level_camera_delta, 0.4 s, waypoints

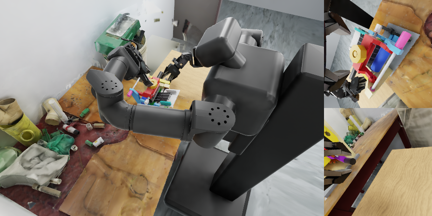R 5 962 888, -67 59 -45, 74 61 -28, 33. L -65 749 710, 49 87 10, -18 -1 98, 82. Camera 1028, 0 82 58, 100 0 0

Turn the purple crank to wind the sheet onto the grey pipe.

R483510491499500500501 L509494463502426500499
